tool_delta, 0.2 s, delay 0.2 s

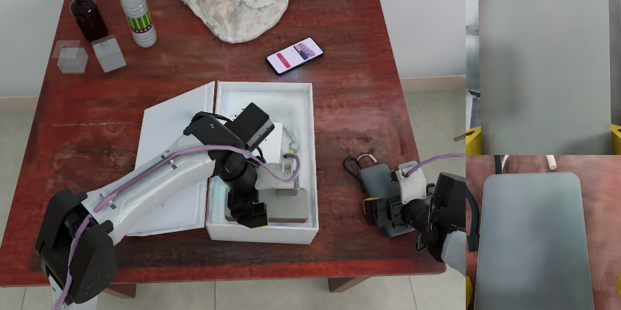R 326 820 295, -17 75 64, 97 0 26, 94. L 29 725 253, 42 89 -19, -3 -19 -98, 70. Camera 846, -4 89 45, 100 4 0

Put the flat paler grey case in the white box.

R493496504500499500501 L499498505501501500458
